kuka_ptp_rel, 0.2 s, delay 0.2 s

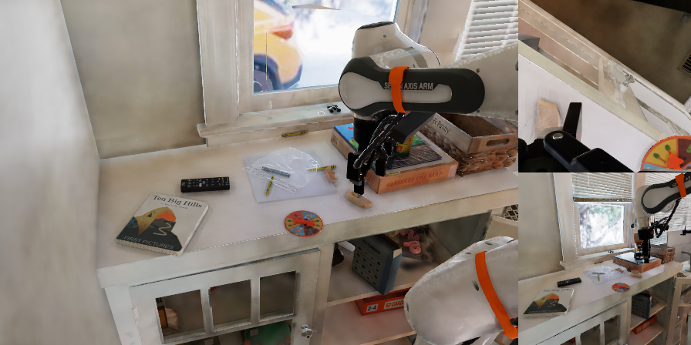R joints -4 -38 -11 -145 -9 101 -21, 304 -107 143, -14 -2 -99, -19 98 0, 88. Camera -165 555 714, 66 -49 -57, -60 -80 0

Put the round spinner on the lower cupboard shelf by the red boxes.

PTP_REL {A1 2.48, A2 -1.99, A3 -2.45, A4 -3.79, A5 1.66, A6 6.60, A7 -4.90}
